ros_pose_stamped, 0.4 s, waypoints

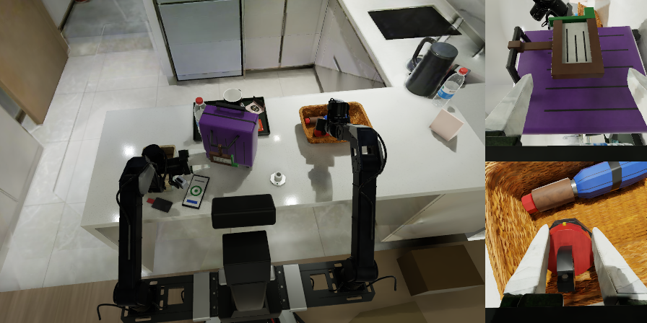R 602 -398 103, 71 -14 -69, -28 -96 -9, 40. L 449 124 139, 10 -100 0, -1 0 -100, 95. Camera -155 9 1018, 55 -3 -83, -9 -100 -2
right_pose: {position: {x: 0.6019, y: -0.3977, z: 0.1028}, orientation: {x: 0.906, y: -0.146, z: 0.397, w: 0.014}}
right_gripper: {position: 0.0400}
left_pose: {position: {x: 0.4489, y: 0.1242, z: 0.1394}, orientation: {x: -0.038, y: 0.707, z: -0.706, w: 0.033}}
left_gripper: {position: 0.0945}

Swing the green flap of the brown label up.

right_pose: {position: {x: 0.5779, y: -0.3832, z: 0.1779}, orientation: {x: 0.906, y: -0.131, z: 0.402, w: 0.000}}
right_gripper: {position: 0.0403}
left_pose: {position: {x: 0.4489, y: 0.1241, z: 0.1396}, orientation: {x: -0.037, y: 0.707, z: -0.706, w: 0.033}}
left_gripper: {position: 0.0951}
